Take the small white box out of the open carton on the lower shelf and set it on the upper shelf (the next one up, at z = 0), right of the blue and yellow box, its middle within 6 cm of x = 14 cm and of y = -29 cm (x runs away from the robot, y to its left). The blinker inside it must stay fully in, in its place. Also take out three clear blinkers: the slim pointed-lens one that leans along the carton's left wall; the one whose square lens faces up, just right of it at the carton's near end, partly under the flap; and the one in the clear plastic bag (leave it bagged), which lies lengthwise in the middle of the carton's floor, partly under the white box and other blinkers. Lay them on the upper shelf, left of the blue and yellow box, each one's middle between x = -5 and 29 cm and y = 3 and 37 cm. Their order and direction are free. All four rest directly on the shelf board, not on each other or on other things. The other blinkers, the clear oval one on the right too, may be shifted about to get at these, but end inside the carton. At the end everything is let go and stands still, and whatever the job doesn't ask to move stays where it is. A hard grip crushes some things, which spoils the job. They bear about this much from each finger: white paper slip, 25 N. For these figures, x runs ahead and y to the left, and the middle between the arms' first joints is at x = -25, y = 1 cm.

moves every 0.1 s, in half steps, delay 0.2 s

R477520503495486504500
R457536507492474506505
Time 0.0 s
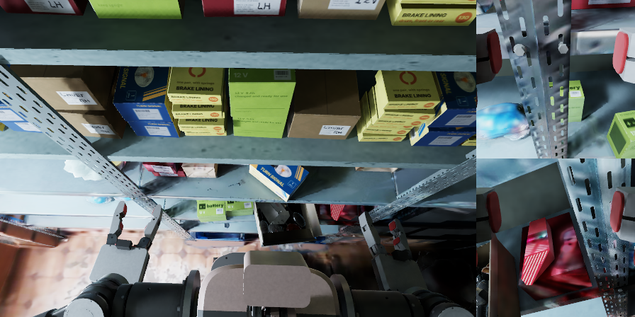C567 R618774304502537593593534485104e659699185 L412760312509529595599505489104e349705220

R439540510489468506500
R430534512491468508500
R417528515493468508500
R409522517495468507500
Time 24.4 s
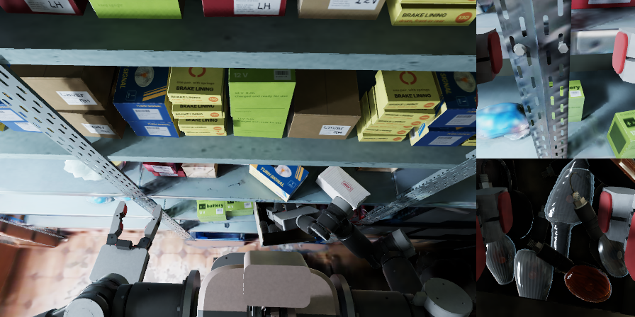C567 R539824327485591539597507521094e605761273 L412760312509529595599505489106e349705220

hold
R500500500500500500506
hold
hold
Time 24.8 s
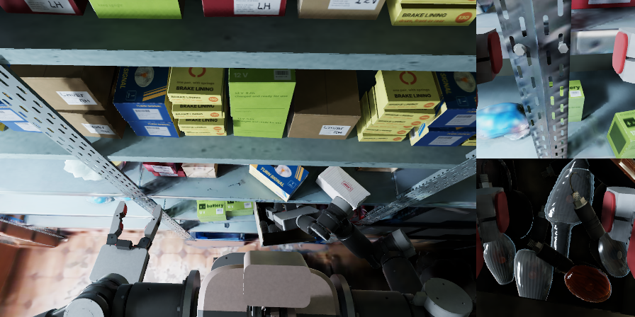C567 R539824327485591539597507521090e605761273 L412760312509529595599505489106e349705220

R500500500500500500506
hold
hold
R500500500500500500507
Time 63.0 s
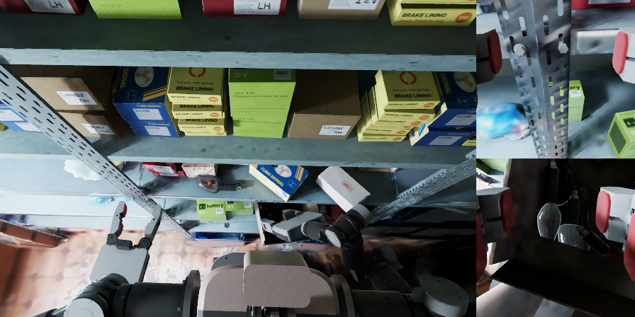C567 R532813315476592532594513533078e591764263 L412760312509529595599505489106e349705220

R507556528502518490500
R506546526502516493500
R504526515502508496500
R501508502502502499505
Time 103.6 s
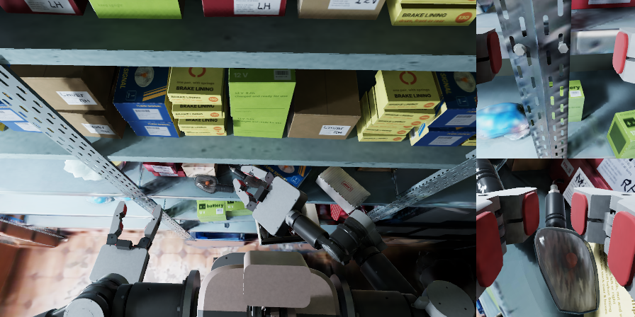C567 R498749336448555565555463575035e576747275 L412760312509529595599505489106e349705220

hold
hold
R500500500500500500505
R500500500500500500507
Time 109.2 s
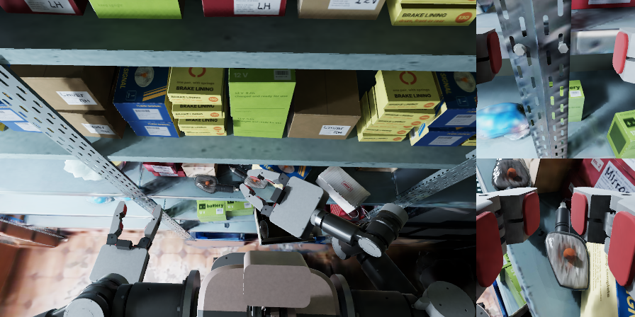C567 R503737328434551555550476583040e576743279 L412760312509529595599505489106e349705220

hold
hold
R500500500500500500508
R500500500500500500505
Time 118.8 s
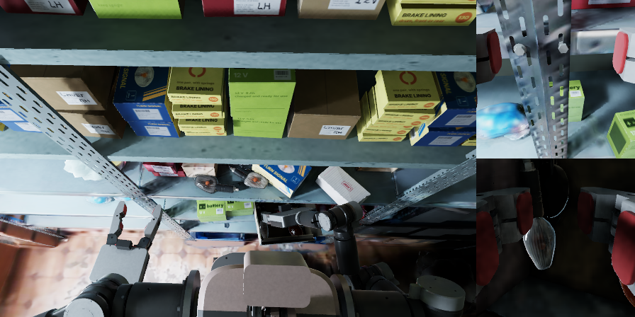C567 R527827321468591526594526524047e588767253 L412760312509529595599505489106e349705220

hold
R502500499500500500506
hold
hold
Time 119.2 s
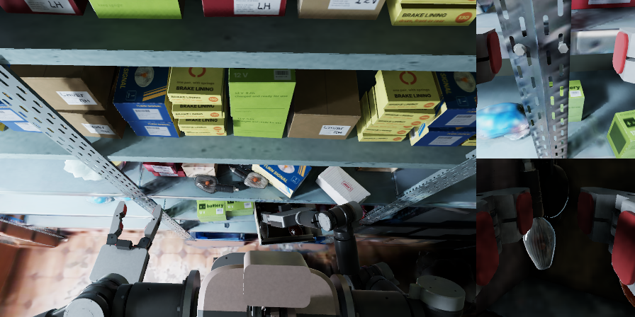C567 R527827322468591526594526524045e588767253 L412760312509529595599505489106e349705220

R500500500500500500506
R500500500500500500505
hold
hold
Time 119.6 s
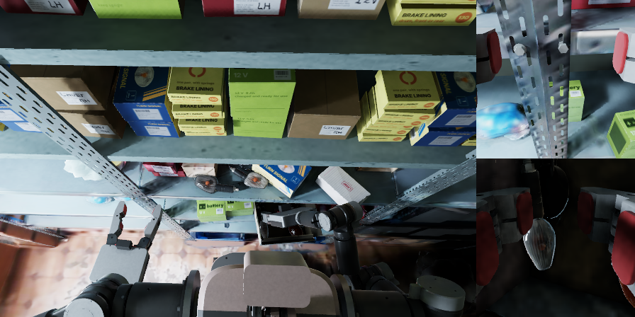C567 R527827322468591526594526524042e588767253 L412760312509529595599505489106e349705220

R500502500500500500506
hold
hold
hold
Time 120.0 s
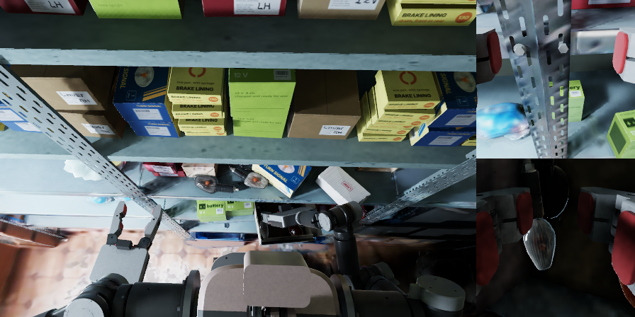C567 R527827322468591526594526524043e588767253 L412760312509529595599505489106e349705220

R500500500500500500508
hold
hold
hold
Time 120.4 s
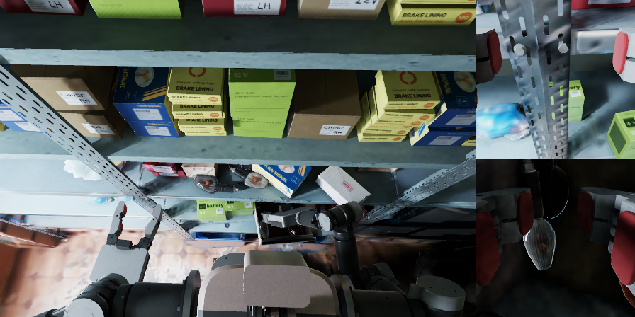C567 R527827322468591526594526524041e588767253 L412760312509529595599505489106e349705220

R500500500500500500509
hold
hold
hold
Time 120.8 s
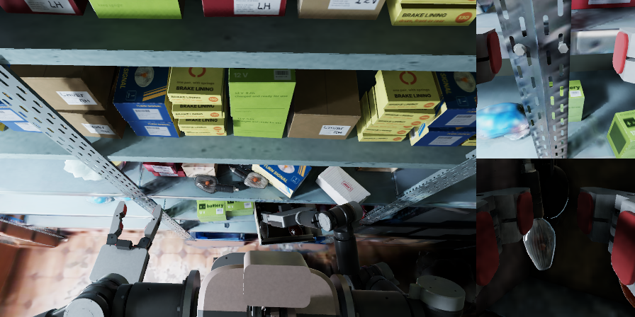C567 R527827322468591526594526524042e588767253 L412760312509529595599505489106e349705220

R500500500500500500508
hold
hold
R500500500500500500505
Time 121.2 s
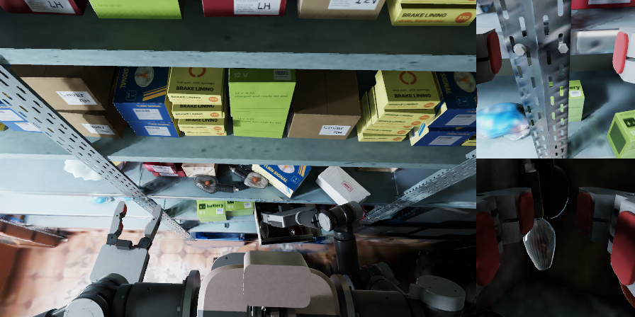C567 R527827322468591526594526524040e588767253 L412760312509529595599505489106e349705220

R500500500500500500505
hold
hold
R500500500500500500507
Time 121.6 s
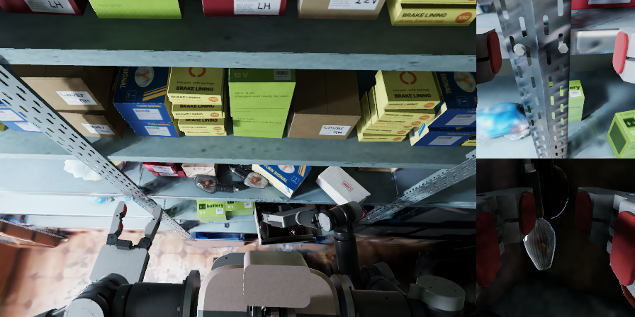C567 R527827322468591526594526524040e588767253 L412760312509529595599505489106e349705220

hold
hold
hold
R500500500500500500509
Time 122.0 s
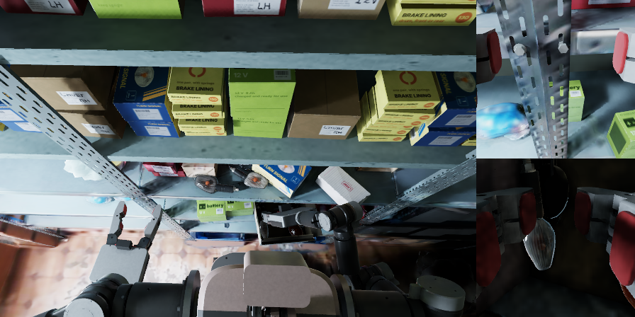C567 R527827322468591526594526524039e588767253 L412760312509529595599505489106e349705220

hold
hold
R500500500500500500506
R500500500500500500505
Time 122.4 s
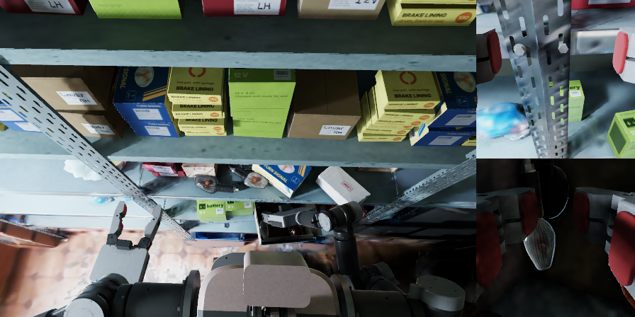C567 R527827322468591526594526524045e588767253 L412760312509529595599505489106e349705220

hold
hold
R500500500500500500508
hold
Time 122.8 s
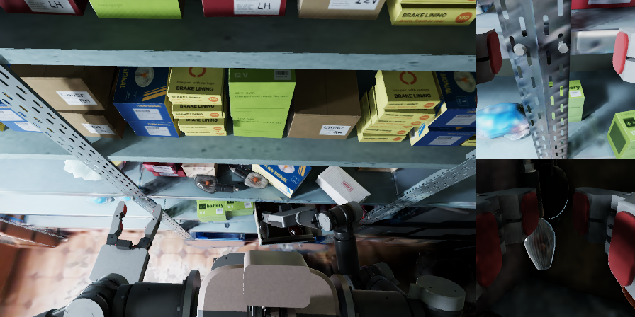C567 R527827322468591526594526524047e588767253 L412760312509529595599505489106e349705220

hold
hold
R500500500500500500509
hold
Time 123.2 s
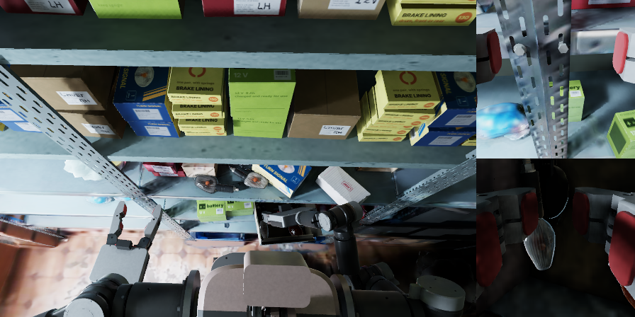C567 R527827322468591526594526524048e588767253 L412760312509529595599505489106e349705220

hold
hold
R500500500500500500507
hold
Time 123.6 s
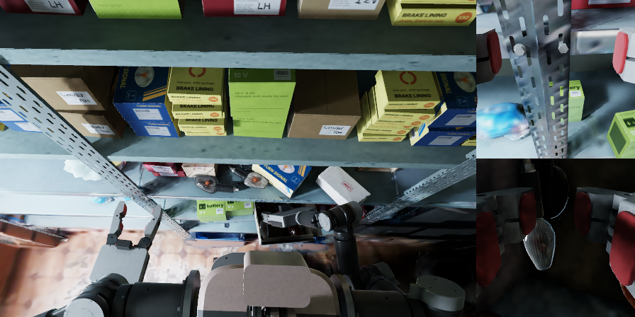C567 R527827322468591526594526524048e588767253 L412760312509529595599505489106e349705220

hold
hold
R500500500500500500506
hold
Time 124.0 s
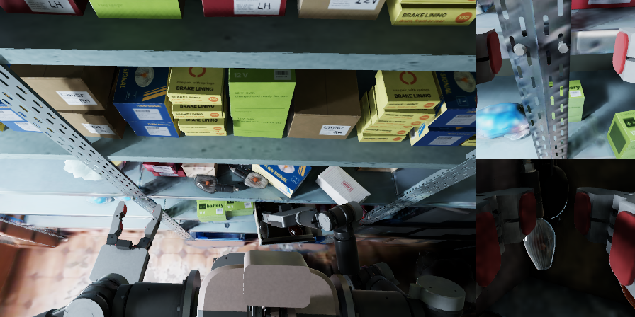C567 R527827322468591526594526524049e588767253 L412760312509529595599505489106e349705220

hold
R500500500500500500506
hold
hold
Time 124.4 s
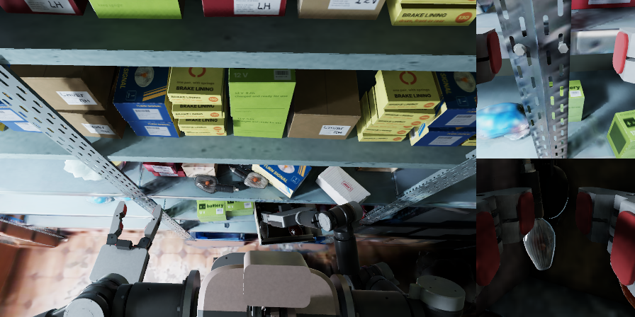C567 R527827322468591526594526524048e588767253 L412760312509529595599505489106e349705220

hold
R500500500500500500508
hold
hold
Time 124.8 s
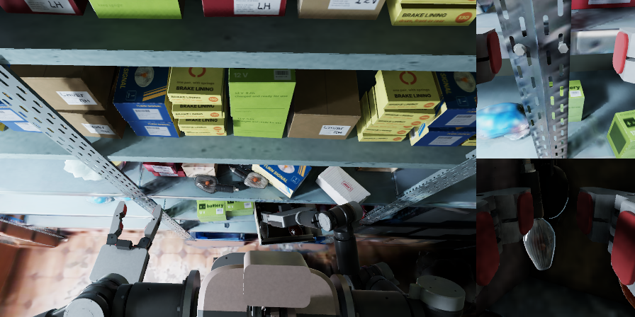C567 R527827322468591526594526524048e588767253 L412760312509529595599505489106e349705220

hold
R500500500500500500507
hold
hold
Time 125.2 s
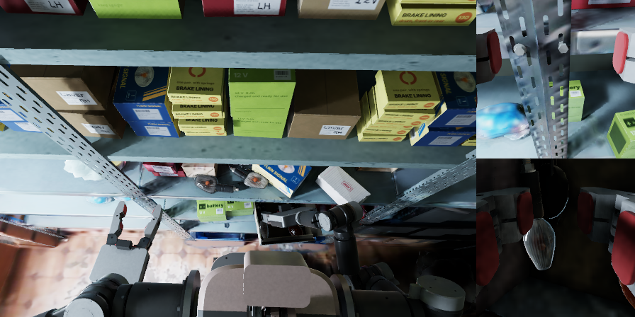C567 R527827322468591526594526524047e588767253 L412760312509529595599505489106e349705220

hold
R500500500500500500506
hold
hold
